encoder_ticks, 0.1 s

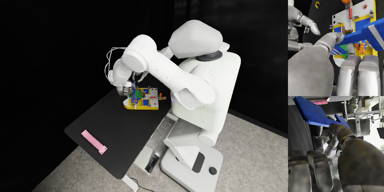R joints 99 -37 -29 88 -79 -35 22, 445 36 267, -1 75 -66, -72 -46 -51, 26, tips -45 -79 197, -44 -113 198, -24 -79 96, -4 -83 91, 16 -88 80. L joints 138 -13 -80 88 30 27 -18, 417 109 246, -53 -64 -55, 34 43 -84, 15, tips -41 83 194, -42 105 194, -25 76 100, -5 79 94, 14 83 85. Camera -22 656 935, 36 -57 -74, -84 -54 0
3176,1626,1715,3054,1152,1644,2294,26,-45,-79,197,-44,-113,198,-24,-79,96,-4,-83,91,16,-88,80,3616,1904,1143,3051,2390,2359,1841,15,-41,83,194,-42,105,194,-25,76,100,-5,79,94,14,83,85

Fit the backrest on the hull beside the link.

3176,1632,1713,3054,1148,1644,2287,17,-44,-81,196,-43,-111,197,-24,-79,96,-4,-83,91,16,-88,80,3616,1905,1142,3051,2391,2360,1842,0,-41,82,194,-42,105,194,-25,76,100,-5,79,94,14,83,85
